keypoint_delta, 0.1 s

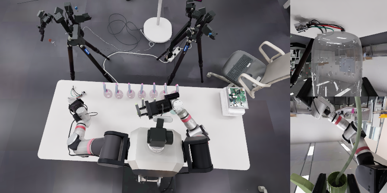R -35 949 218, -97 -1 -26, 26 0 -97, 28. L -599 1226 370, -63 51 58, -69 -3 -72, 66. Camera 1386, 0 95 32, 100 0 0

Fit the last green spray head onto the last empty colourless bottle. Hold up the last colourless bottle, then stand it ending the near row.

R500500500507500473493500527 L564504509587504592554511498
